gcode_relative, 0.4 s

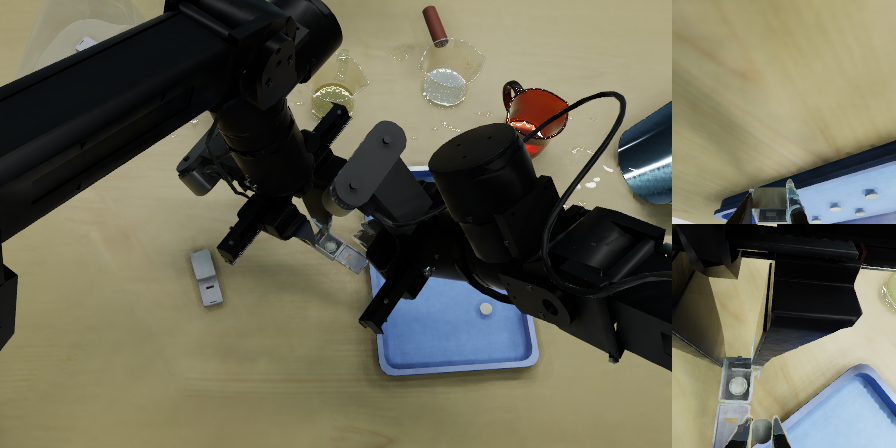R 268 -43 70, 38 56 -74, 83 -56 0, 9. L 279 3 48, -25 -33 -91, 82 -58 -1, 17. Camera 2 12 711, 40 -4 -92, 0 -100 4

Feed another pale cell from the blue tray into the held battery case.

T1 G91 G1 X-9.6 Y9.3 Z-0.9 A0.0 B0.0 C0.0 S3.2
T2 G91 G1 X0.0 Y0.0 Z0.0 A0.0 B0.0 C0.0 S2.9
